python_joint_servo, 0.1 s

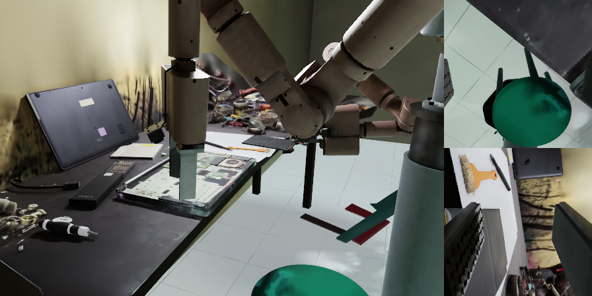R joints -45 94 -55 -99 -38 119 43, 382 -182 60, 95 29 -8, 13 -14 98, 42. L joints -129 -107 86 -105 25 138 -29, 438 413 121, 5 0 -100, 65 -76 3, 82. Camera 141 915 364, 39 -87 -31, -91 -41 0
right.servo_j([-0.780, 1.643, -0.964, -1.721, -0.669, 2.071, 0.754])
right.gripper.move(0.042)
left.servo_j([-2.254, -1.866, 1.496, -1.826, 0.430, 2.414, -0.500])
left.gripper.move(0.082)

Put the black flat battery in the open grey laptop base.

right.servo_j([-0.816, 1.648, -1.031, -1.644, -0.707, 2.053, 0.744])
right.gripper.move(0.040)
left.gripper.move(0.081)
